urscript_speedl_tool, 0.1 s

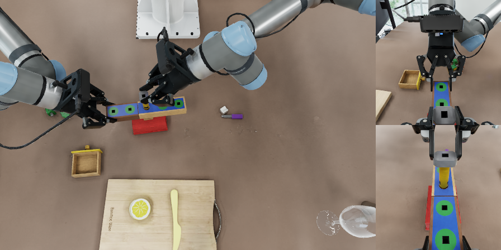R -206 705 340, 64 76 10, 15 0 -99, 49. L -97 620 357, -77 63 -12, -16 0 99, 36. Camera 803, 4 92 39, 100 -4 0

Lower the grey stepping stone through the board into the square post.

speedl(in_tool([0.000, 0.000, 0.000, 0.00, 0.00, 0.00]), a=5) # right
rq_move(231) # right
speedl(in_tool([-0.006, 0.002, 0.004, 0.00, 0.00, 0.00]), a=5) # left
rq_move(255) # left
